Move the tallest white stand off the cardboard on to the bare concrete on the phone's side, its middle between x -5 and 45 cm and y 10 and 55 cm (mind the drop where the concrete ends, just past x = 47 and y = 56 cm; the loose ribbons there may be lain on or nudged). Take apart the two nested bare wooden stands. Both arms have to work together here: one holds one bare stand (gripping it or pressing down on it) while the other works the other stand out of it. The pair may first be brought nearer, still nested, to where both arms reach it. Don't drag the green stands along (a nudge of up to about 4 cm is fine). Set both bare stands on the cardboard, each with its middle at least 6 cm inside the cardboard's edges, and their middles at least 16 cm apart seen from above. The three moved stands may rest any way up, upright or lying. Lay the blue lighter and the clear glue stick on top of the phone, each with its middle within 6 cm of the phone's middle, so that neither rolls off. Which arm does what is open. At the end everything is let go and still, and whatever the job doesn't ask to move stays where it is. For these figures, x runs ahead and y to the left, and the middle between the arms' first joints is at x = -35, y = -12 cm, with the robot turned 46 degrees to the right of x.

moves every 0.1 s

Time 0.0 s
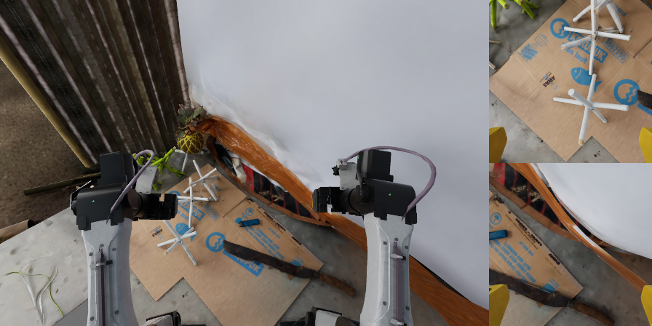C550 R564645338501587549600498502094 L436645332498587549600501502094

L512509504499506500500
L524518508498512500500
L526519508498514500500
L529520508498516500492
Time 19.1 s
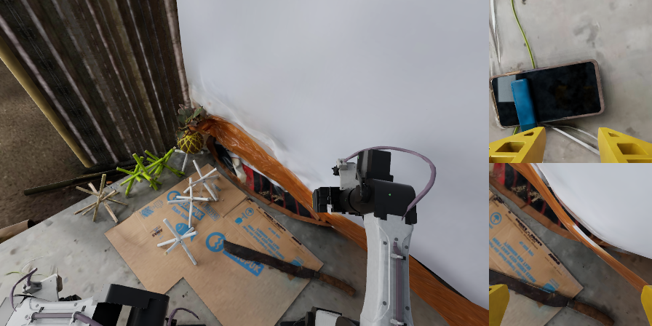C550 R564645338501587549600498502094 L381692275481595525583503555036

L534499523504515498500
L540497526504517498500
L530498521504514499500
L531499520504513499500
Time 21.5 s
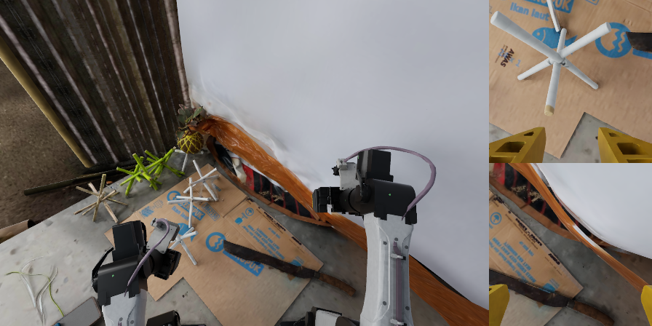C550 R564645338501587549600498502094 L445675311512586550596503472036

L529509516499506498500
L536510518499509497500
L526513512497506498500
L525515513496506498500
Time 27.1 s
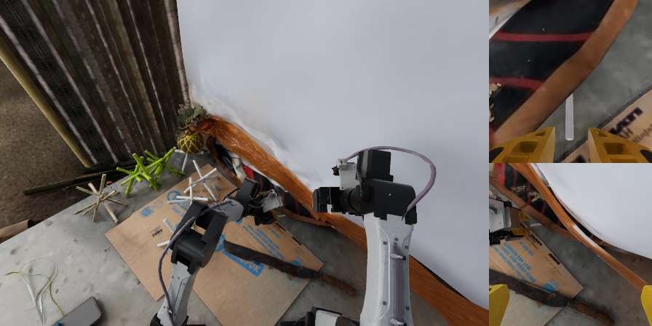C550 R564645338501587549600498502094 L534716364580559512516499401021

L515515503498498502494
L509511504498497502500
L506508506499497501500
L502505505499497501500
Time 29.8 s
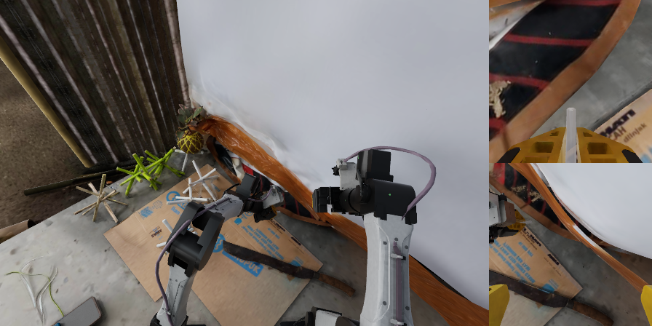C550 R564645338501587549600498502094 L531710365577563513519497402006

L496483496502502497495
L496483497502502497495
L496483497502501497495
L496484498502501497495
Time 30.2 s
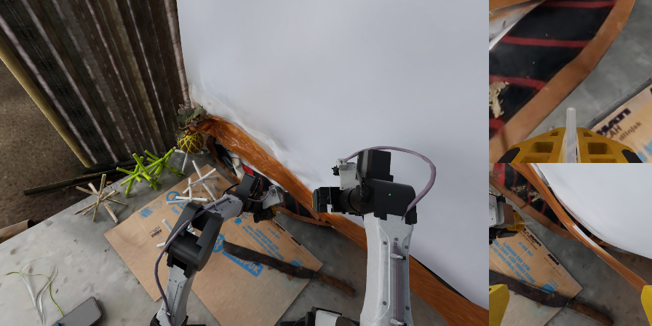C550 R564645338501587549600498502094 L531709364577562512518497402005

L497486500502501498495
L498492500
hold
hold
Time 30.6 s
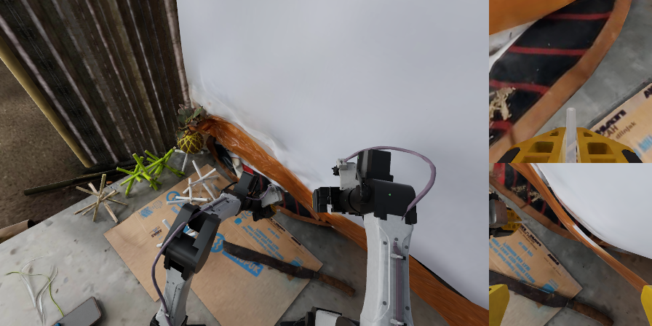C550 R564645338501587549600498502094 L530706364578561512517498401005

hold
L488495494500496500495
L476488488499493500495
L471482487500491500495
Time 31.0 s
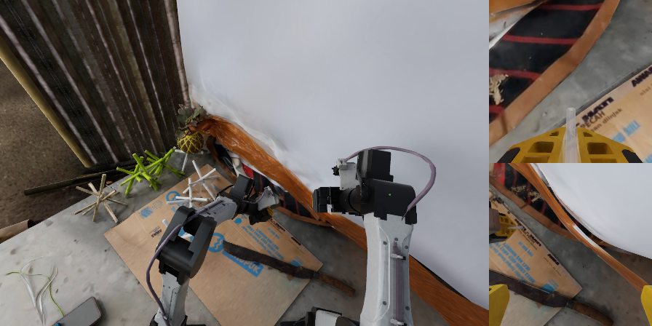C550 R564645338501587549600498502094 L525704360578561513519497402005

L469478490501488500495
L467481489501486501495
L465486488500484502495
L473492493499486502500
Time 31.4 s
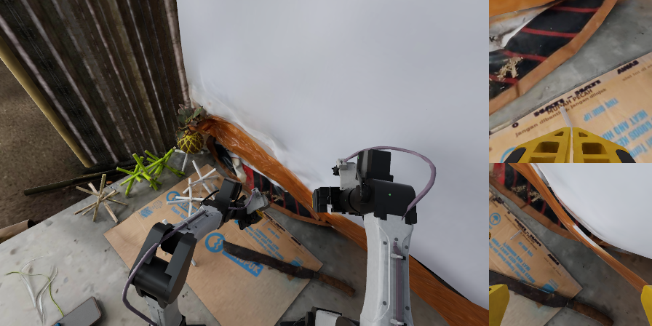C550 R564645338501587549600498502094 L515696354576560523530499405000

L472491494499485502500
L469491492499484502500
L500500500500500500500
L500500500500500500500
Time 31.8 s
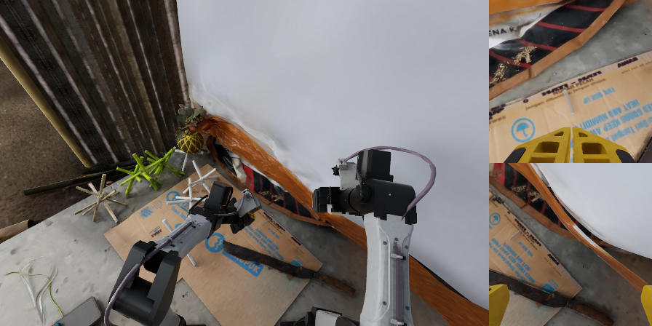C550 R564645338501587549600498502094 L509692351574560530538499408000

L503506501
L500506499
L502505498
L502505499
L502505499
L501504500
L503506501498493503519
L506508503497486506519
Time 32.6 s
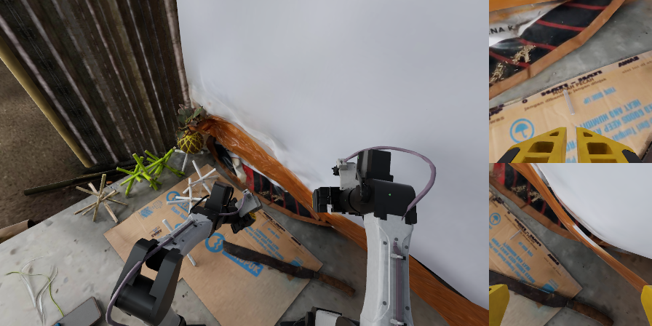C550 R564645338501587549600498502094 L509694351573561530540499408012

L507509504496479508513
L505506507496474509500
L501503510496471509500
L500500512496470508500
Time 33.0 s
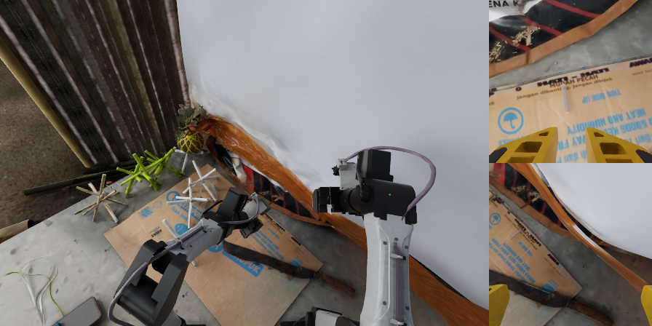C550 R564645338501587549600498502094 L513698350562569538554498416018

L499498513496469508500
L501494515497469507500
L503491518499468506500
L503494519498468506500
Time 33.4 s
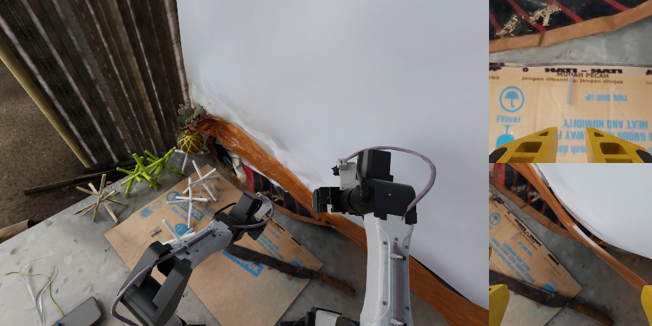C550 R564645338501587549600498502094 L514699349543578546575498434018

L503500517496468506507
L502501517496468505507
L503499517497468504509
L504498516497469504506
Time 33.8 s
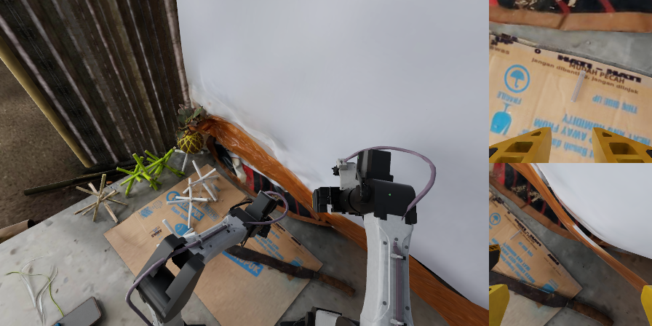C550 R564645338501587549600498502094 L515701350523585547590499457029

L506498515497469503509
L506499515497469502507
L506499515498469501509
L507500514498469501506
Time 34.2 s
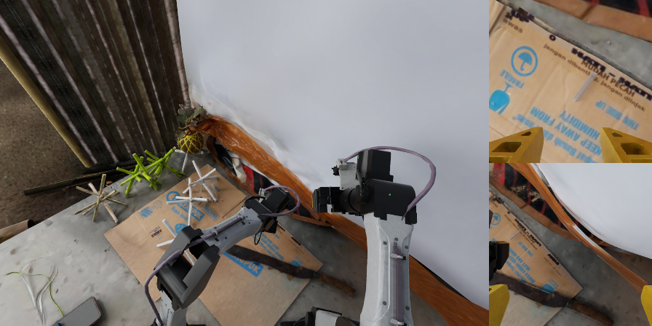C550 R564645338501587549600498502094 L516702350506590542598502482041

L507501513497470500509
L508502512497470500506
L508502512497471499509
L509503512498471499506
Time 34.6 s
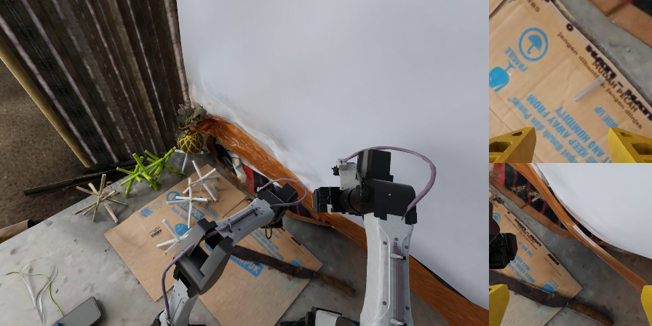C550 R564645338501587549600498502094 L518704351494594533599503509052

L509504511497471498509
L509505510497471498506
L509507509497472497500
L509508509496472496500
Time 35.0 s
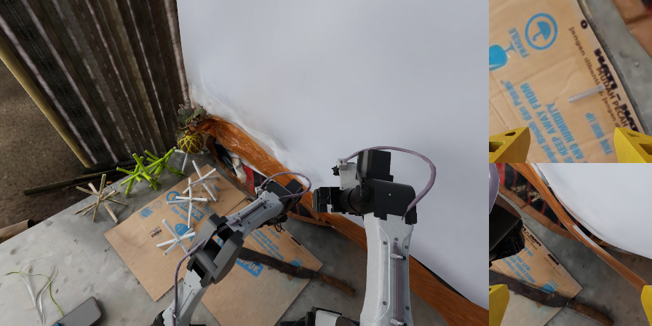C550 R564645338501587549600498502094 L520705352487596523594505535059

L508509508496472495500
L508510507496471494500
L505511508497476496500
L502512509498482497500
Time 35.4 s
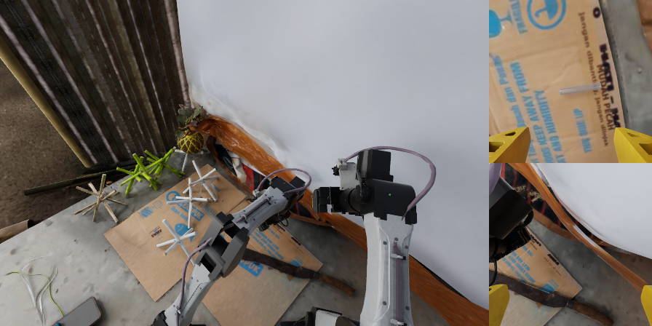C550 R564645338501587549600498502094 L523707352487598514583503555059

L501513509499487498500
L500513508500490499500
L500512508500491499500
L499513508500491500500
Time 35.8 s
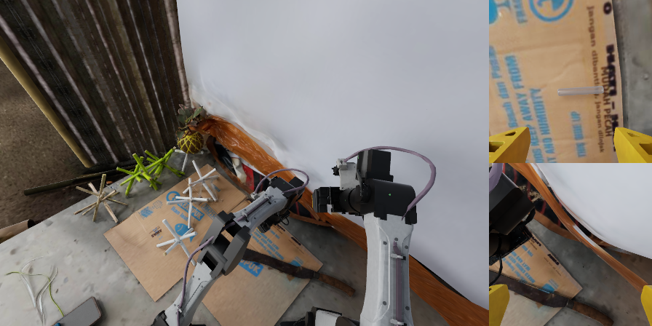C550 R564645338501587549600498502094 L523710352488599511578503562059

L499511509500493501500
L499509509501495501500
L499506509502496501500
L498504508502497501500
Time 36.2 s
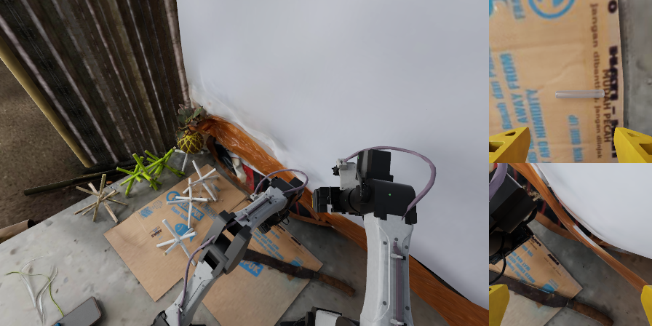C550 R564645338501587549600498502094 L523712352488599509576503564059

L497504508502497501500
L497504508501497501500
L498504508
L498503506
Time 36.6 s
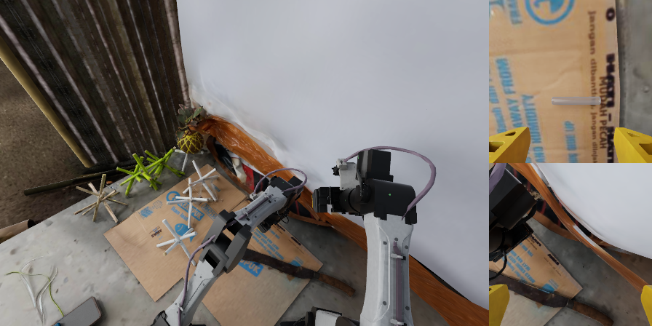C550 R564645338501587549600498502094 L523713354488599509575503566059

L499501502
L499499501
L499498501
hold
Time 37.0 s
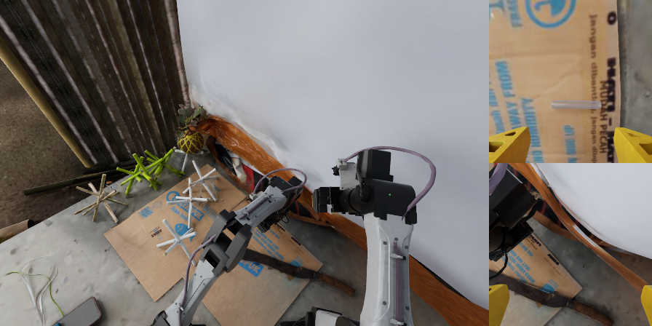C550 R564645338501587549600498502094 L523713354487599510574503567059

hold
hold
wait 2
L500505502501501500494
L499510504502501500494
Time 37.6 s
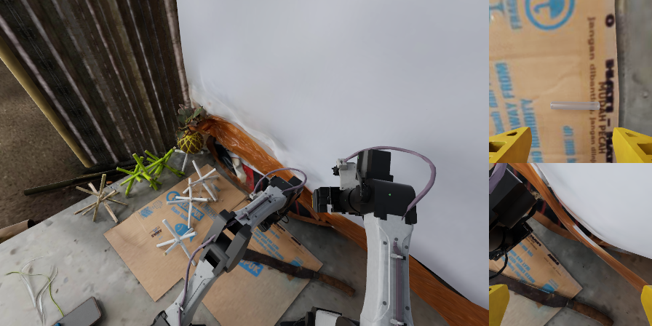C550 R564645338501587549600498502094 L523713355488599511574502567055

L497514504
L494516500
L493515498
L493516498
